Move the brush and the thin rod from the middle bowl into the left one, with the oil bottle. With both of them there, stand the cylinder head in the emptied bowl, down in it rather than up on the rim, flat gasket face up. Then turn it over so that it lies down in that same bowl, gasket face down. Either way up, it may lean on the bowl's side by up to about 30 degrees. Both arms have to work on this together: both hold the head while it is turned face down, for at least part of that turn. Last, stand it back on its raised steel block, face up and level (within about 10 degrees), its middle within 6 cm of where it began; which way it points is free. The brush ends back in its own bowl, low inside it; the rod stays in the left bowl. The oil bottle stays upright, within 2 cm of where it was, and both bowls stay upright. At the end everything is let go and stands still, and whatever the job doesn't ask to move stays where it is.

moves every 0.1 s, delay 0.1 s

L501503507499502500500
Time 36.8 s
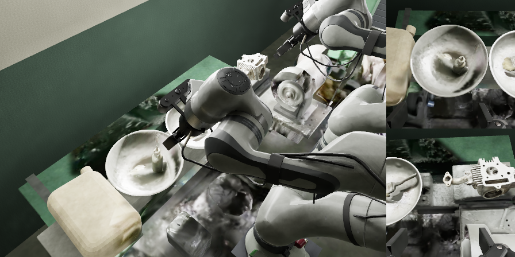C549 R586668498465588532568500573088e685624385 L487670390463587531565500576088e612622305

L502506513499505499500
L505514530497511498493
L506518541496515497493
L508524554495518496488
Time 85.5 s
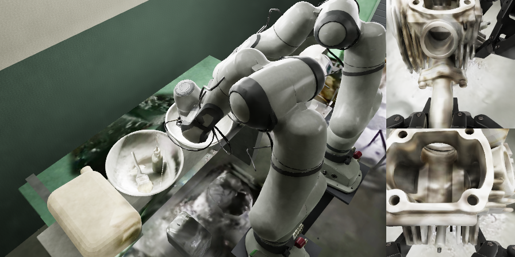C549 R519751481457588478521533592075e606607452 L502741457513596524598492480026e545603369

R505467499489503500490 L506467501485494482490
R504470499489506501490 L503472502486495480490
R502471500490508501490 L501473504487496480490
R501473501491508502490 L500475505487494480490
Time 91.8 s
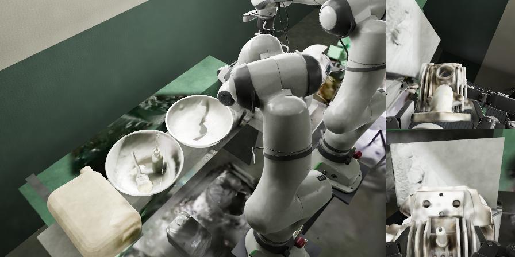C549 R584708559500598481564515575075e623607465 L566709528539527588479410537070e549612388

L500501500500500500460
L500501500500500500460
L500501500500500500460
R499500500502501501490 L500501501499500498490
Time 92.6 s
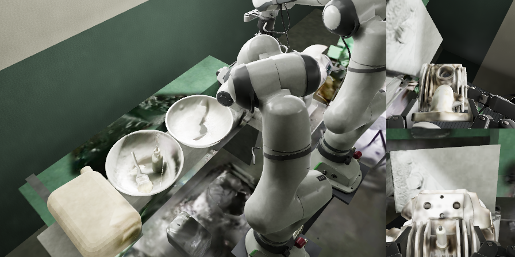C549 R582709560495599489565512575075e624605463 L566711529540527588472413540066e548613389

R490510506502500494490 L495511503492500482490
R489513507496499486490 L494512505491500481490
R490513507494499483490 L494511506492500481490
R494512506492500482490 L497510506492500482490
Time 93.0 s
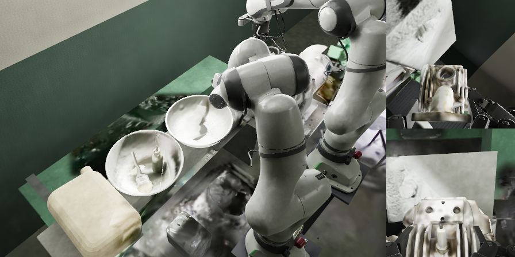C549 R579713562506599490566503575075e620608465 L564716530546526585450428549066e544617393

R495513506492500483490 L497509506493500483490
R496511505494500487490 L497507505494501487490
R497509504495500490490 L497505505496501490490
R500505502497500494490 L500500503497501494490
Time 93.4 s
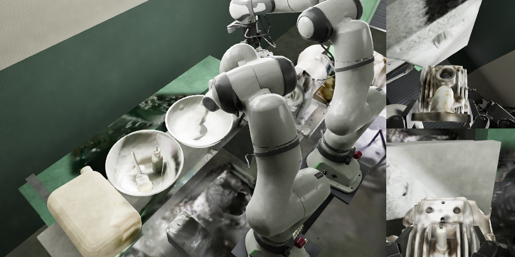C549 R576718564527595481566497575075e610618475 L562721531551525582437446555066e539622396

R501503501498500496490 L501499502498500495490
L501498501500500498520
L501497501500500499520
L497496497500500499520
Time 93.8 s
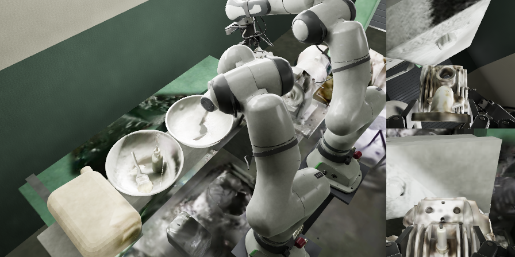C549 R576719564530593479566495575075e608621478 L562722532553524582435450557068e538623397

R501502500 L494495492500500500514
R500504501 L485492477500500500505
R499505502 L479488466
R495509506501499501490 L467484455501505503500
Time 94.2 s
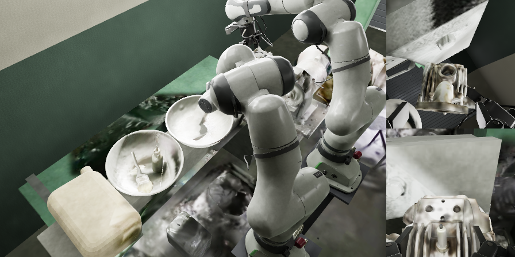C549 R576719564531593479566495575075e608622478 L558720526552524582434450557085e538620393

R491513509502499502490 L461483452500509508500
R486518514504499504490 L454482454499514513500
R484522515504499505490 L454482457499517516500
R485525515504499505490 L452483460498519517500
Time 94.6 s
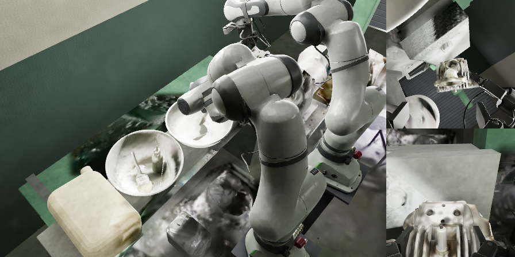C549 R572722568528594482565495575075e607624479 L541714508559533574452441565085e537611381

R486525514503499504490 L449484459498518518500
R489524511503499504490 L450485459498518518500
R491522509502499504490 L451486458498518518500
R494518506502499504490 L450491457498518518500
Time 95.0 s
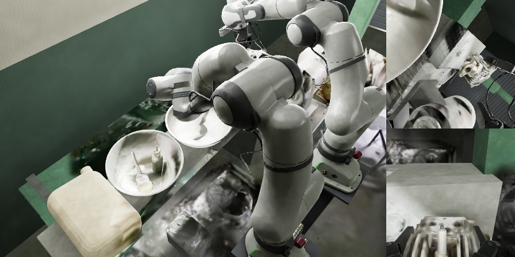C549 R566729573522597488565495576075e605627482 L520708491565551556488434574085e536607374

R496515504501499503490 L448494457499518517500
R496513503 L449497457499518517492
R497511503501500502490 L449499457498517517492
R497510503 L449502457498516516487
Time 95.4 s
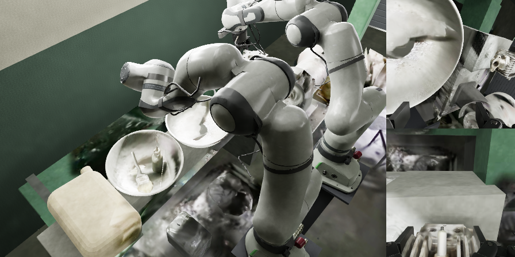C549 R564733575519598490564496577075e605628482 L498706473561569539524437574080e533607370

R498509502 L449504457499516515494
R498507501 L448507457499515515488
R498507501501500501490 L449509457499515515493
R499506501501500501514 L451509457499515515486
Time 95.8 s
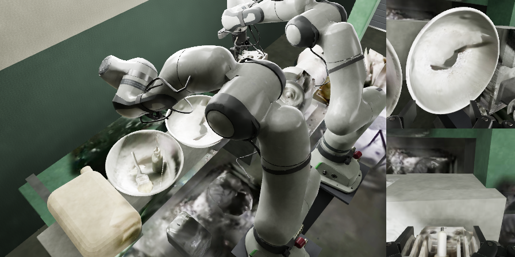C549 R564734576518598490564496577075e605628483 L476708454550583525554447565067e529608369

R499506500501500501513 L449511457499515515491
R500505500500500501513 L449511457499514516486
R500505499500500500507 L449511458499514515493
R499501500 L453519460499513513488
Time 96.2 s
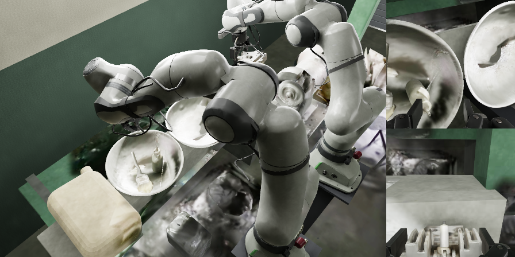C549 R564735576518598491564496577088e605628483 L455713436535593514577463551052e526609367

R498495501 L455528461499511512495
R496481502 L465538471499507508494
R496470502 L475540478500504504500
R493455503 L486530489
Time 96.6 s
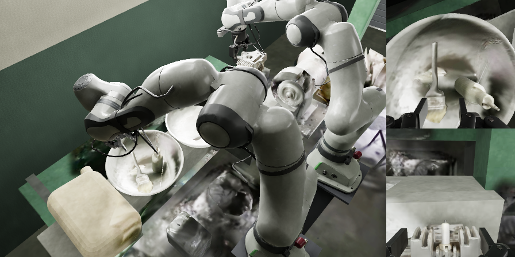C549 R562730576517598491564496577088e605628482 L438725422523597509588475541043e522612366

R492448504 L490520493
R491449504 L497505499
R492455504
R495471503
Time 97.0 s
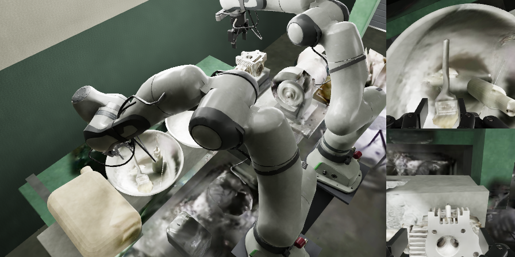C549 R559709578517598492564495577088e605626481 L435732419522597509589476540042e518615367

R497483503
R499496502
hold
hold
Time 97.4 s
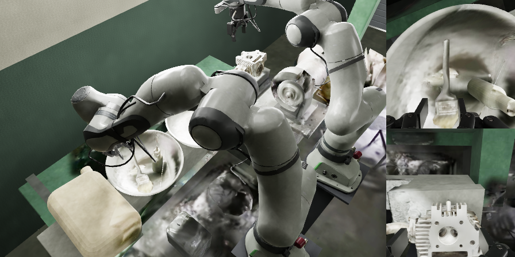C549 R558702579518598491564495577088e605628482 L435732419522597509589476540042e518615367

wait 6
L501504501
L502509501500499502500
L505521503499499504500
L507530504499500505500
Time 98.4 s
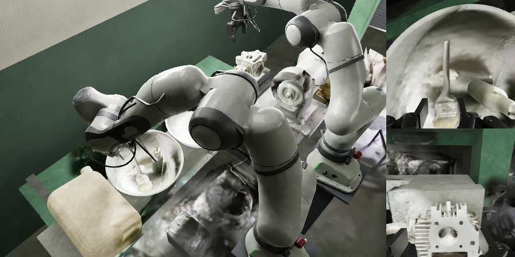C549 R558703579518598491564495577088e605628482 L435735420521597509589477540042e518615368

L509538506498500506500
L507541506498499507500
L507541504499499505500
L505537504
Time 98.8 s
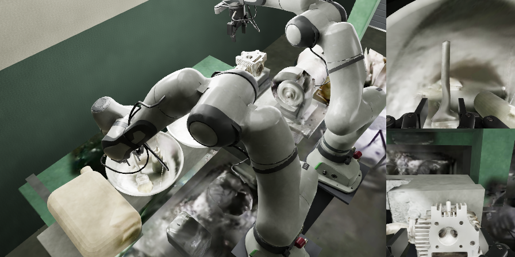C549 R558703579518598491564495577088e605628482 L439750422513599508590485541042e517617371

L502528501
L501521502
L501511502
L500507501
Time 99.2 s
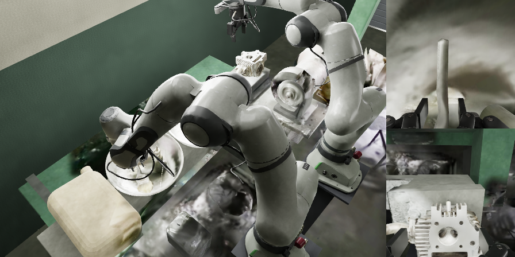C549 R558703579518598491564495577088e605628482 L441761423512599508590486541042e514621374

L499503500500500500460
L499501500500500500460
L499500501500500500460
L499500501500500500470
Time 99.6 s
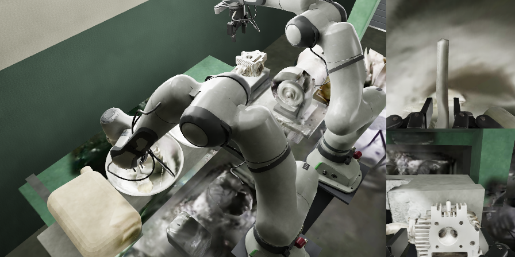C549 R558703579518598491564495577088e605628482 L441762423512599508590486541026e514621374

L500501500500500500479
L500501500500500500484
L500501500500500500484
L500501500500500500484
L499498500
L499495499
L498484498
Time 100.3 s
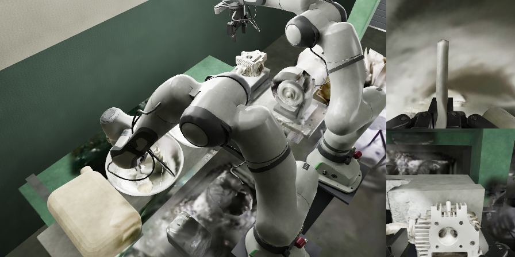C549 R558703579518598491564495577088e605628482 L440762423512599508590486542015e514621374

L498473498
L497458496
L495452495
L495445495
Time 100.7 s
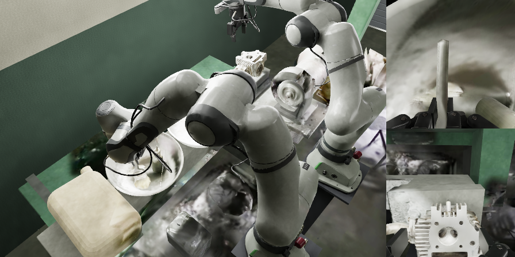C549 R558703579518598491564495577088e605628482 L439750423511599509590486541015e518616371

L497442496
L503449500
L508457504
L509475506
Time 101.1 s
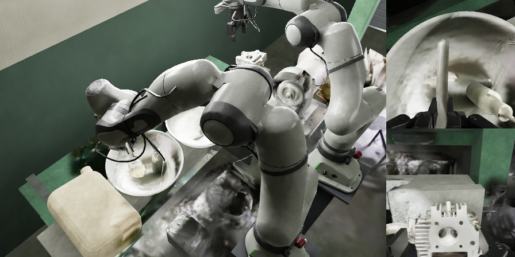C549 R558703579518598491564495577088e605628482 L438728422512599509590486541015e525609366

L508484505
L504494501
L502497499
hold
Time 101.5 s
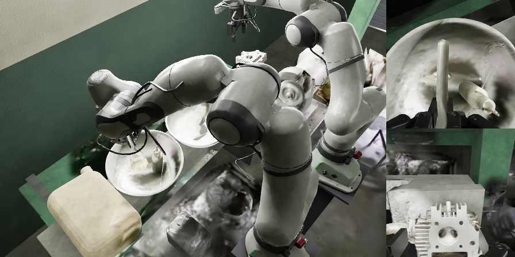C549 R558703579518598491564495577088e605628482 L440722424512599508590486541015e528607365

hold
hold
hold
hold
